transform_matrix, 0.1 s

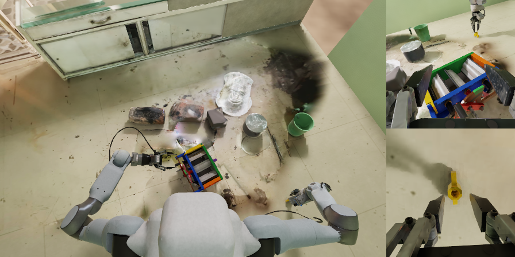R 192 -658 60, 1 0 -100, 89 45 1, 36. L 370 95 319, 3 -97 -26, -99 1 -17, 71. Camera 46 15 1509, 41 -2 -91, 0 -100 2
right matrix: -0.446 0.895 0.008 0.192 0.895 0.446 0.000 -0.658 -0.003 0.007 -1.000 0.060; gripper: 0.036
left matrix: -0.165 -0.986 0.034 0.370 -0.258 0.010 -0.966 0.095 0.952 -0.168 -0.256 0.319; gripper: 0.071

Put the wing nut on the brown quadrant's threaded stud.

right matrix: -0.446 0.895 0.002 0.189 0.895 0.446 0.000 -0.658 -0.001 0.002 -1.000 0.053; gripper: 0.037
left gripper: 0.072
